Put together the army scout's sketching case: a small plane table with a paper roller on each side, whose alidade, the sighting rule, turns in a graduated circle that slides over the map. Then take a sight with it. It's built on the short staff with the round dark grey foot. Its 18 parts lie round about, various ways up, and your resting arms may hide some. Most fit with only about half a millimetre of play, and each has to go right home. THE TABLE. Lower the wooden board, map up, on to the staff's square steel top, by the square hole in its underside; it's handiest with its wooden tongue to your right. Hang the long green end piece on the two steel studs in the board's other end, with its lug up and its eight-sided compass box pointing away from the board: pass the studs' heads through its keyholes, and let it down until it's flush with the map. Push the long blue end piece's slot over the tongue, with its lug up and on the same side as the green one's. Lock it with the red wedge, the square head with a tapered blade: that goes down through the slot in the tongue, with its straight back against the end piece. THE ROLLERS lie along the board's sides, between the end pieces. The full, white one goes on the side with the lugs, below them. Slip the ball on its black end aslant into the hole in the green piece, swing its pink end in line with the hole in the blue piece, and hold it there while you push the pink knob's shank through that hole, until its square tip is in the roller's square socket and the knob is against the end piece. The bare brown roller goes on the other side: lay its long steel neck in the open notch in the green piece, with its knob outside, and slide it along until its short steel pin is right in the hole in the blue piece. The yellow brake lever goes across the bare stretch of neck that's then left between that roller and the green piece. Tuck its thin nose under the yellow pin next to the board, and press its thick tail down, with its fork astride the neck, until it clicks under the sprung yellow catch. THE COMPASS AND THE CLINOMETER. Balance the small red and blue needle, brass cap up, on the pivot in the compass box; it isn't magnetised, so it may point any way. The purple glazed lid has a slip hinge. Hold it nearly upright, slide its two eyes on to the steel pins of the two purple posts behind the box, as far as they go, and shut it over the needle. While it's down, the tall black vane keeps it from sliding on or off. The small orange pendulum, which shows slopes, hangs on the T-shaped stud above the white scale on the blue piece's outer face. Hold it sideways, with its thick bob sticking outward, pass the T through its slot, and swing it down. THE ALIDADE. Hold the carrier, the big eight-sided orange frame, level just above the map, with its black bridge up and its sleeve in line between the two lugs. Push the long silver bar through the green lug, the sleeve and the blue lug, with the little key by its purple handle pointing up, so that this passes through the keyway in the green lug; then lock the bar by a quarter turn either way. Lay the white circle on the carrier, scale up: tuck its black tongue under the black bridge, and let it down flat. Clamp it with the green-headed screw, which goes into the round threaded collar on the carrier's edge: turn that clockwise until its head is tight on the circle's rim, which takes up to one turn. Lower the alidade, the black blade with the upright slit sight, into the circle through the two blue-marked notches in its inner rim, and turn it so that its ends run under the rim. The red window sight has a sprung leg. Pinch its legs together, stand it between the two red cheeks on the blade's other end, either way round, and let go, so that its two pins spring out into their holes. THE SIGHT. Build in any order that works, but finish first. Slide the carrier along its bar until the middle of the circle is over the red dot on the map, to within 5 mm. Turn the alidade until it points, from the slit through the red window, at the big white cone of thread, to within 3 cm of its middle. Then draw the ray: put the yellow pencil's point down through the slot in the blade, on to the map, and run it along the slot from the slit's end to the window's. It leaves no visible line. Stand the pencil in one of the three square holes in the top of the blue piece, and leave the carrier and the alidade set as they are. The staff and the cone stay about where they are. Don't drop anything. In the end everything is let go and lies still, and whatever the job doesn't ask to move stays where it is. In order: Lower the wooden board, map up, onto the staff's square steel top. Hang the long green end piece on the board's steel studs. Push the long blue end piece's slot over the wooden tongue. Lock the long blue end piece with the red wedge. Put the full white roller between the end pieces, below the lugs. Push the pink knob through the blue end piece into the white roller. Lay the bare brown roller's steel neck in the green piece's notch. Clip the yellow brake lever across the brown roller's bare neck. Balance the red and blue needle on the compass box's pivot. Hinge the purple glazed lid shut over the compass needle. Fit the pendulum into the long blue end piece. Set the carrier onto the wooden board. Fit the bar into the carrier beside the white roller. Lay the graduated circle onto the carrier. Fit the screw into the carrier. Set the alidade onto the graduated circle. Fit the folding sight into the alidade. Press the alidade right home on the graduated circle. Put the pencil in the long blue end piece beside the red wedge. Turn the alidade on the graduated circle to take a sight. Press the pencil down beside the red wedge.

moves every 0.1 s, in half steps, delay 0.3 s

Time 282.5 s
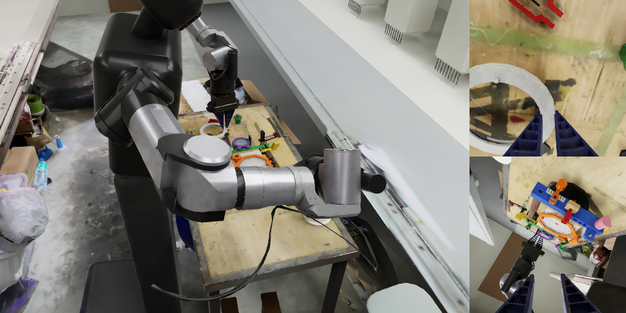C538 R533663451485557581428550452028e487610376 L491714571497600492590506543013e448610613

R459478600538492489500 L541434448458490506490
R460476598539492487500 L539434444458490506490
R458476597539490487500e499586523 L537434443456490505490
R459476595539490487500e500594533 L537434443455492507490
